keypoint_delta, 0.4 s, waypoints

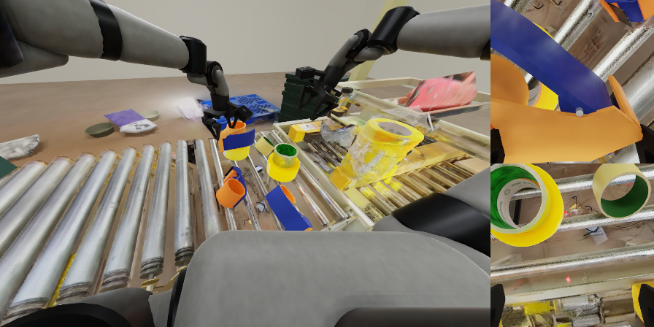R 223 197 477, -36 93 -6, -16 0 99, 89. L -71 270 448, 3 100 -2, -55 0 -83, 82. Base. Camera 417, 2 69 72, 100 -2 0

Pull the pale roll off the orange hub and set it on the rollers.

R502496499500500495498500504 L501503501521500531478501466 B500500500
